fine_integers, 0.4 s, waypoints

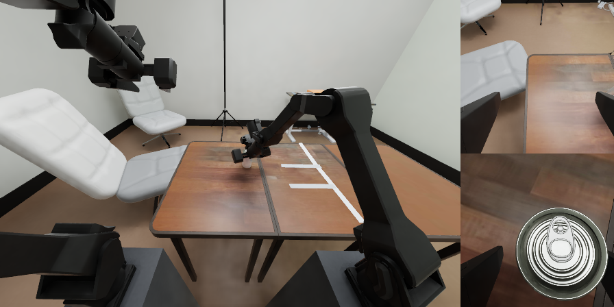R 509 -62 56, 57 20 -79, 34 -94 1, 77. L 354 247 408, 78 -1 -63, -1 -100 0, 86. Camera -67 26 491, 81 0 -58, 1 -100 1
50937,-6156,5632,-28346,-5036,-9636,7677,35383,24714,40840,28267,-116,13521,8580

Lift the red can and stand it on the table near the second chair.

51101,-6082,5320,-28351,-5077,-9644,3477,35387,24714,40864,28263,-115,13529,8600
